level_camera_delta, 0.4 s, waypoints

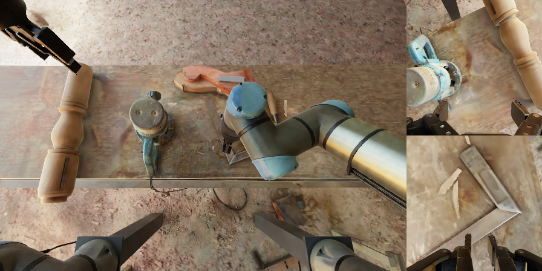R 88 602 160, 1 100 0, -28 0 -96, 25. L -330 320 271, 0 100 -1, -91 0 42, 84. Camera 669, 0 96 28, 100 0 0

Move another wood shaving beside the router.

R561516525500495501502 L500500500500500500499
